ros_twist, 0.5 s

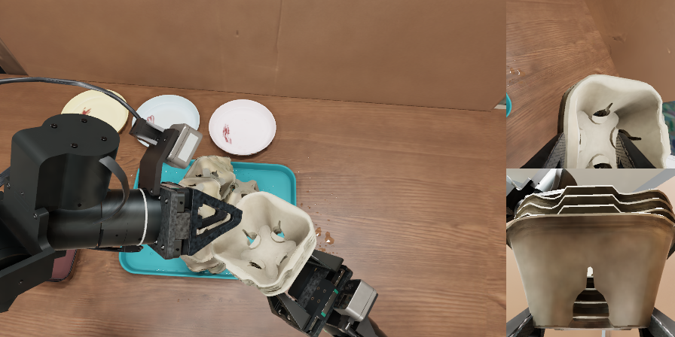R 171 -76 376, 38 71 59, 86 -51 5, 59. L 204 -6 442, 28 -83 -49, -43 -56 71, 32. Camera 51 -42 847, 47 2 -88, 7 -100 2

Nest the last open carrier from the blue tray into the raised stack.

right_twist: {linear: {x: 0.000, y: 0.000, z: 0.000}, angular: {x: 0.00, y: 0.00, z: 0.00}}
right_gripper: {position: 0.053}
left_twist: {linear: {x: -0.009, y: 0.023, z: 0.014}, angular: {x: 0.01, y: 0.00, z: 0.00}}
left_gripper: {position: 0.043}
